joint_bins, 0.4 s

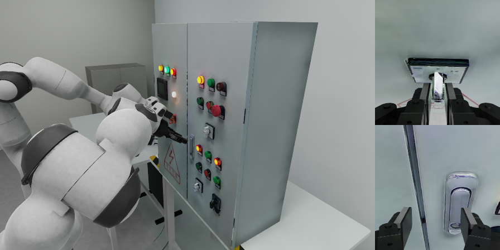R joints 110 -43 -69 -131 -99 122 44, 575 -2 384, 81 0 -59, -1 -100 -1, 45. L joints 17 -13 -24 -141 -4 166 -51, 586 187 336, 61 -1 -79, 2 -100 3, 13. Camera 106 -818 835, 48 79 -38, 85 -52 0

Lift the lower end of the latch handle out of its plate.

128 128 128 128 128 128 128 135 128 128 128 128 128 128 128 1
